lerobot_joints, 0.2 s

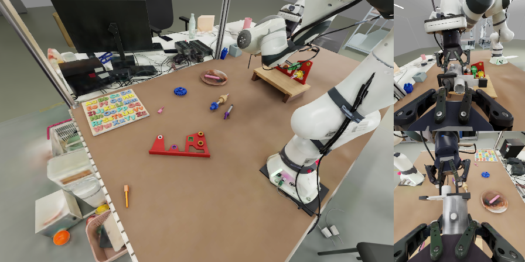R joints 27 24 23 -94 26 141 -63, 475 90 279, -4 59 -80, 100 5 -2, 65. L joints -31 -3 10 -138 -91 123 136, 455 158 297, 8 -93 -35, -100 -5 -8, 44. Camera 4 1086 669, 47 -45 -76, -62 -78 7
{"right_j1.pos": 26.5, "right_j2.pos": 24.2, "right_j3.pos": 22.7, "right_j4.pos": -93.9, "right_j5.pos": 26.0, "right_j6.pos": 141.1, "right_j7.pos": -63.3, "right_grip.pos": 74, "left_j1.pos": -30.5, "left_j2.pos": -3.4, "left_j3.pos": 10.3, "left_j4.pos": -138.5, "left_j5.pos": -91.4, "left_j6.pos": 123.5, "left_j7.pos": 136.3, "left_grip.pos": 49}

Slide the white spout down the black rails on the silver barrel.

{"right_j1.pos": 26.3, "right_j2.pos": 23.8, "right_j3.pos": 22.5, "right_j4.pos": -93.8, "right_j5.pos": 26.1, "right_j6.pos": 141.4, "right_j7.pos": -63.1, "right_grip.pos": 28, "left_j1.pos": -29.7, "left_j2.pos": -3.4, "left_j3.pos": 11.3, "left_j4.pos": -138.4, "left_j5.pos": -91.9, "left_j6.pos": 119.4, "left_j7.pos": 138.1, "left_grip.pos": 49}
